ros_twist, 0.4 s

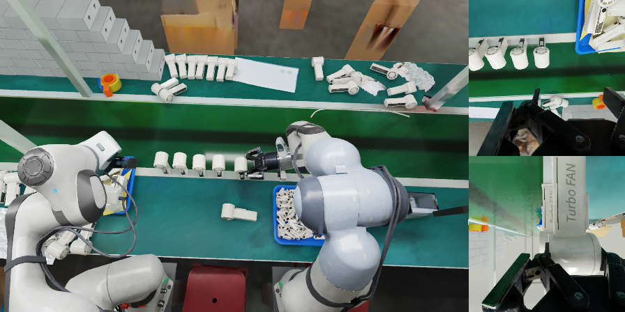R 455 -50 139, -5 93 -37, -100 -5 1, 58. L 344 342 388, 46 2 -89, 1 100 2, 85. Camera 11 -21 1114, 45 0 -89, 3 -100 2

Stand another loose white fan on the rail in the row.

right_twist: {linear: {x: 0.004, y: 0.002, z: -0.004}, angular: {x: 0.06, y: 0.04, z: -0.05}}
right_gripper: {position: 0.018}
left_twist: {linear: {x: 0.000, y: 0.000, z: 0.000}, angular: {x: 0.00, y: 0.00, z: 0.00}}
left_gripper: {position: 0.085}
